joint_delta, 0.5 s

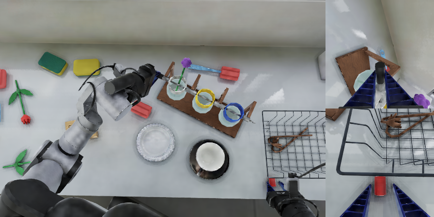R joints 2 -56 6 -92 105 -43 54, 370 -387 17, 54 29 -79, 48 -88 1, 45. L joints -22 21 -4 -112 19 75 -16, 514 187 157, 71 -12 -70, 70 -1 71, 18. Camera 196 3 1002, 24 12 -96, 45 -89 0

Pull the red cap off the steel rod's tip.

R525485485472490498508501 L500500500500500500500482
